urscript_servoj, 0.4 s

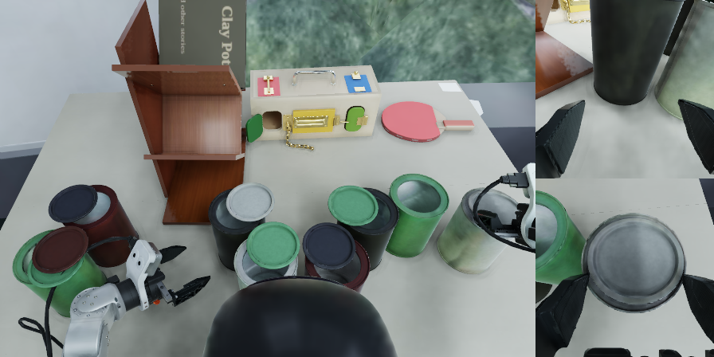R joints -70 -86 49 32 81 53 15, 368 -358 155, 70 -1 -71, -2 -100 -1, 80. L joints -16 38 9 8 -26 16 -60, 320 170 74, 61 -75 -26, -75 -65 11, 81. Camera 7 7 674, 65 4 -76, 3 -100 -3
servoj([-1.2255, -1.4929, 0.8627, 0.5604, 1.4071, 0.9270, 0.2622]) # right
rq_move(2) # right
servoj([-0.2854, 0.6603, 0.1559, 0.1429, -0.4567, 0.2782, -1.0491]) # left
rq_move(0) # left

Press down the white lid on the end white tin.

servoj([-1.2597, -1.5149, 0.8646, 0.5500, 1.4011, 0.9631, 0.2762]) # right
rq_move(0) # right
